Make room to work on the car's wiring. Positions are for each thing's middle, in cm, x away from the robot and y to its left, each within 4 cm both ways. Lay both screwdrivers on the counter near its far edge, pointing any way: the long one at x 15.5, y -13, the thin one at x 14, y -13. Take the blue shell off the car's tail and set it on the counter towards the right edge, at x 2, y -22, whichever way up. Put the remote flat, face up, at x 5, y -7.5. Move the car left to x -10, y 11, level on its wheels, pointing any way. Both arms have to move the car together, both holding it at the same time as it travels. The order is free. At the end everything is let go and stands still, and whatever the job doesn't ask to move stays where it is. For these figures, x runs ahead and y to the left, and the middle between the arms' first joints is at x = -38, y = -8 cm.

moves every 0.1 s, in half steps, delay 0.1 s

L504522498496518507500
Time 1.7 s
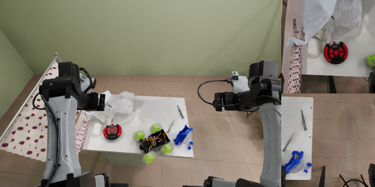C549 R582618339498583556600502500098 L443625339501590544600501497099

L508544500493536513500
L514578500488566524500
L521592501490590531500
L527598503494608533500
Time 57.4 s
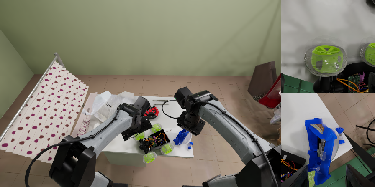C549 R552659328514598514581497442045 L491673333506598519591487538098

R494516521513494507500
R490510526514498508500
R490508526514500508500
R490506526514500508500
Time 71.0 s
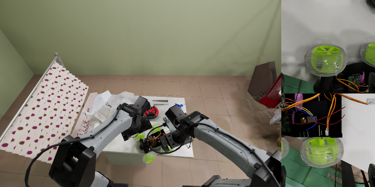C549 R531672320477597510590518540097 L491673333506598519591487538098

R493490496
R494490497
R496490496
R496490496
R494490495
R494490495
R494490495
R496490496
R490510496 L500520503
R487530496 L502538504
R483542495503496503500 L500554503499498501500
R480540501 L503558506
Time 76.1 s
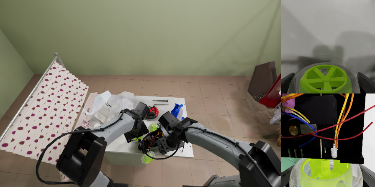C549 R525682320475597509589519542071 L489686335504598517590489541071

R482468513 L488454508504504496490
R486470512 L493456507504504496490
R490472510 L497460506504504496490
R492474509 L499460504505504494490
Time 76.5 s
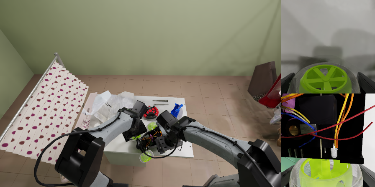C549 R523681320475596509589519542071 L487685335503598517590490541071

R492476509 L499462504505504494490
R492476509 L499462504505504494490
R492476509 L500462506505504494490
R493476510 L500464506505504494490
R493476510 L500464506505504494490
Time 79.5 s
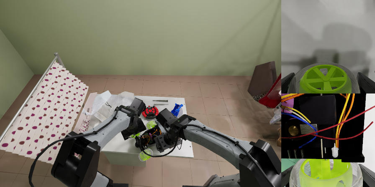C549 R523678321475596510588519543071 L486680336505598519591488541071

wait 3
R486500512500490500490 L484502499501490499490
R474500522500478500490 L465502497500480500490
R459502535500466500490 L446502491500468500490
R448512541499456499490 L429510483497458500490
R442520542496452499490 L426518474494454500490
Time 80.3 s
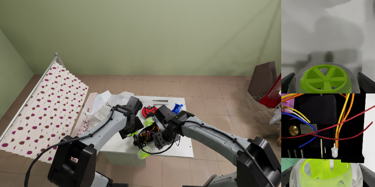C549 R518675326474596510584517552071 L481677337505597522586485550071

R439522539494450500490 L425522471493452502490
R438522538494450500490 L428522469492452503490
R435522535494450500490 L428522469492452503490
R433522533492450500490 L431524468492452503490
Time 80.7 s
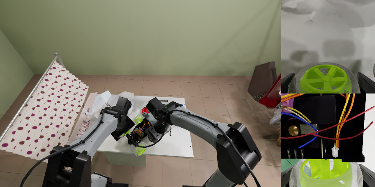C549 R509675335474596504570516570071 L470677337501597524572483568071

R430524531492450500490 L434524466489452503490
R429526529490450502490 L437524465489452503490
R429528527489450500490 L438524464489452503490
R429530524489450500490 L442526460490452502490
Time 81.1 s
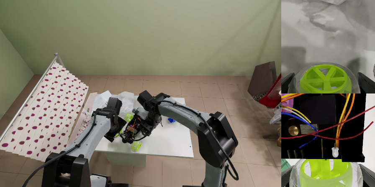C549 R499675344474597499552515584071 L460677337496597524554482582071

R430532519489452500490 L448528459489454500490
R449534505486464500490 L463528463487466502490
R459542497486470500490 L472536466487472502490
R464548491484474499490 L479544467487478502490
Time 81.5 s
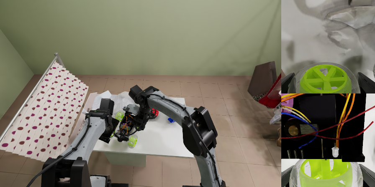C549 R491675350475597495536514592071 L454677336492597523539482590071

R469548490486480500490 L482542469489482500490
R471554487486486500490 L482544475489486500490
R477556487487494502490 L485546481492490500490
R480558489489494500490 L485548486493492502490
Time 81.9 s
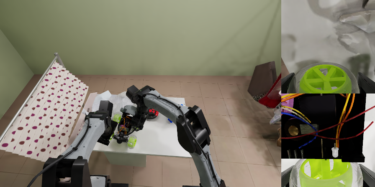C549 R488677350476597491530516594071 L452680333491598520534485593071

R481554491490496502490 L488544489493494502490
R483554492490496502490 L490542490493494502490
R486558492490496502490 L491546492493496502490
R486562492490496502490 L491550492493496502490
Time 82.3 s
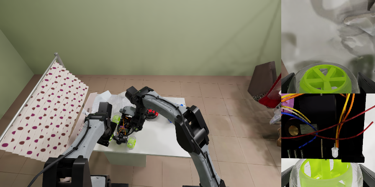C549 R487679350476597491529516594071 L451682333491598520533484593071

R484566491490496502490 L490552490493496502490
R484564491490496502490 L491546489492496500490
R485560489490496502490 L492542488492496500490
R487558488490496502490 L494538486490496502490
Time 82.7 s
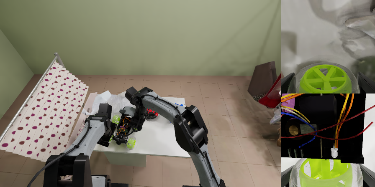C549 R487681351476597491529516594071 L451684334490597521532483593071

R488554486490496502490 L495536485490498502490
R488554486490496502490 L495536485490498502490
R490554485489496500490 L495534485490498502490
R490554485489496500490 L495534485490498502490
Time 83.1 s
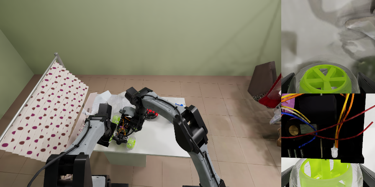C549 R486681351476597491529516594071 L451684334490597521532483593071

R490554485489496500490 L495534485490496502490
R490552485489496500490 L495534485490498502490
R490552485489496500490 L495534485490498502490
R490548485489498500490 L495534485492498500490
R494542483490498499490 L497534486492498500490
R494538483490498499490 L497534486492498500490
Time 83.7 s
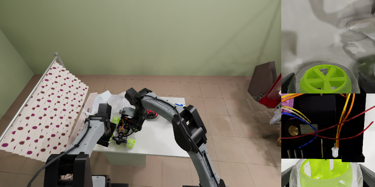C549 R486683351475596490528517595071 L450684334490597520532484593071

R494538483490498499490 L498532485492498500490
R494538483490498499490 L498532485492498500490
R494538483490498499490 L500532486492498500490
R494538483490498499490 L500532486492498500490
R497534483492500500490 L500532486492498500490
R498524485493500499490 L500532486492498500490
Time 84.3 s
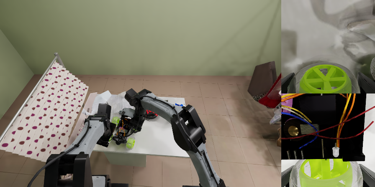C549 R485686351475596489527518594071 L450685334490597520531484594071

R500510486 L500530486492498500490
R500510486494500497490 L501528487492500500490
R500510486493500499490 L501520487492500500490
R501510487 L501514487493500499490
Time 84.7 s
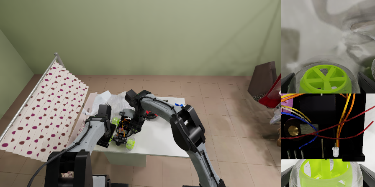C549 R485686351475596489528518594071 L450687334490598519531485594071

R501510487 L501514487493500499490
R500510486 L501514487494500500490
R500510486 L501514487494500500490
R501510487 L501514487493500499490
R501510487 L501512487493500499490
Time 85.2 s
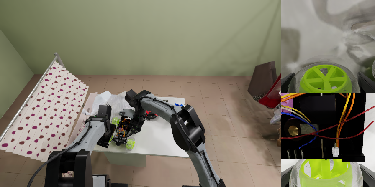C549 R485686351475596489528518594071 L450687334489598519531485594071

R500510486 L501512487493500499490
R500510486 L502512489493500499490
R500510486 L501512487493500499490
R501510487 L501512487493500499490
R501510487494500497528 L501512487493500499528
R500510486494500497528 L502512489493500499528
R501510487494500497525 L501512487494500500525
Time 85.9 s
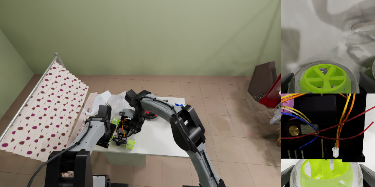C549 R484686350474596488527519594097 L450687334490598519531485594097

R510510493 L500512489494498500500
R516510501497502494500 L500510489
R519510504498502493500 L500510489
R524486506498502493500 L502486483
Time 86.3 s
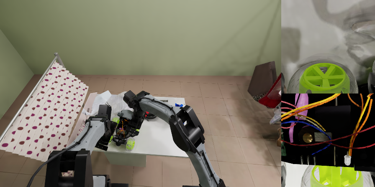C549 R483686349473595487526521594097 L450687334490598519531485594097

R530460509498502493500 L505460480
R532430513500502494500 L508430477
R534404510500502494500 L511402477
R541384506504502498500 L508382474
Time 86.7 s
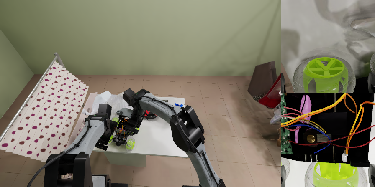C549 R481680350471595488526520595097 L451680334490597520532484593097

R548372498507502501500 L504376466493498502500
R563382477509500503500 L504400440489498500500
R571380462512500505500 L503426415487498502500
R564406467510500504500 L500462418485498502500
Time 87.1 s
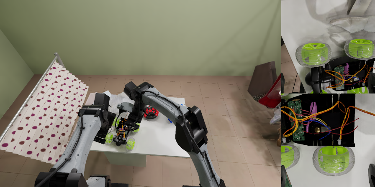C549 R485667349468594491526518595097 L452663331491597523532481593097

R552442480506500500500 L501478441487496502500
R538474494 L499488466490496502500
R537492496500500492500 L499490480493496502500
R534490496500500492500 L498490485
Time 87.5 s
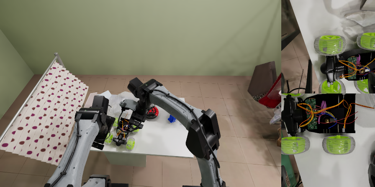C549 R487661347465593494525516595097 L452662325491598519532485594097

R534490496501500493500 L498490487
R534490496501500493500 L498488490
R534490496501500493500 L498488490
R531486499503500494500 L498488490
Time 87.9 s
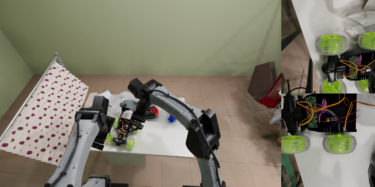C549 R488661346465594493525517595097 L452662325491598518532486594097

R531484499503500494500 L498488490
R530482500503502494500 L498490490
R527482500 L497492492
R527482500 L497496492
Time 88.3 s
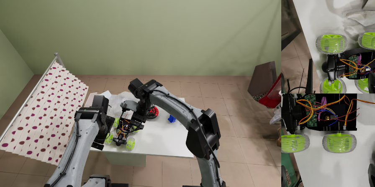C549 R488662346466594492525517595097 L452661325491598518531486594097

R528482499 L497496494
R527482500 L497496494
R527482500 L498496496
R527482500 L497496497
R527482500 L497496497
R527482500 L497496497
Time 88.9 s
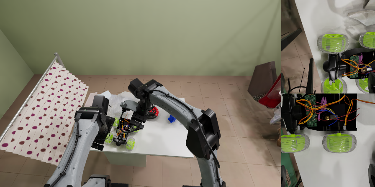C549 R488662346466594492525517595097 L452661324491598517531487594097

R525482499 L497496497
R518484498 L497496497
R511490497 L497496497
R507498498 L497496497
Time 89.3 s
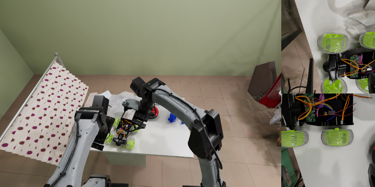C549 R491659346466594494526516595097 L452661324491598517531487594097

R506502500 L497496497
R504502501 L496496499
R503502500 L496498499
L496498499
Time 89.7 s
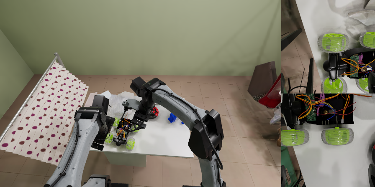C549 R491659346467594493526516595097 L452660324491598517531487594097

L496498499
hold
R504502501
hold
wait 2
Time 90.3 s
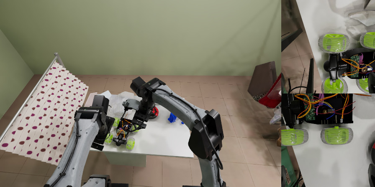C549 R491659346467594494526515595097 L452660324490598517531487594097

hold
hold
hold
hold
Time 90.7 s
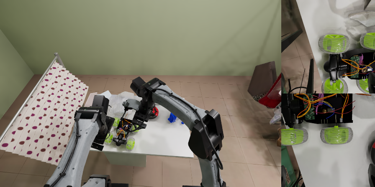C549 R491659346468594494526515595097 L452660324490598517531487594097

hold
hold
hold
hold
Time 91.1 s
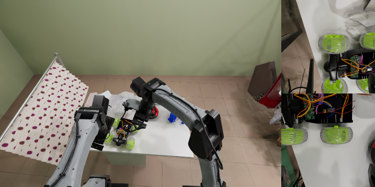C549 R491659346468594494526515595098 L452660324490598517531487594098

hold
hold
hold
hold
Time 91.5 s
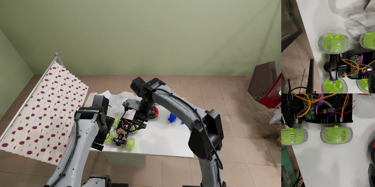C549 R491659346468594494526515595098 L452660324490598517531487594098

done
